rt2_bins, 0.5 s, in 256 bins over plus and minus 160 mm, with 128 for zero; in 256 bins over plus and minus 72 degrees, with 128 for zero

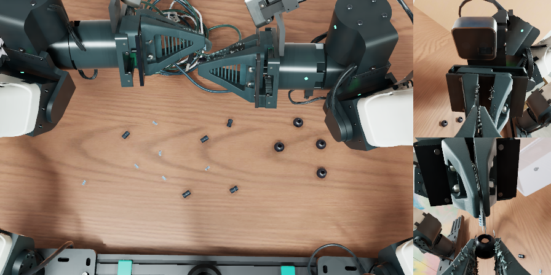R 251 2 188, 4 100 -5, 81 -6 -59, 14. L 270 18 217, 8 -100 -4, -81 -9 57, 2. Camera -8 -9 685, 32 2 -95, 3 -100 -1

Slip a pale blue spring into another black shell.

0 128 128 128 128 128 128 235 126 128 124 128 128 128 255
